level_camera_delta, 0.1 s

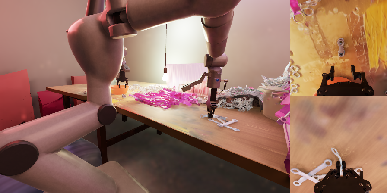R 313 230 665, 0 100 0, 17 0 99, 5. L -183 156 1165, 0 100 0, -89 0 -45, 43. Camera 244, 0 20 98, 100 0 0

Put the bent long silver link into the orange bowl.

R500500500500500500495 L500500500500500500501
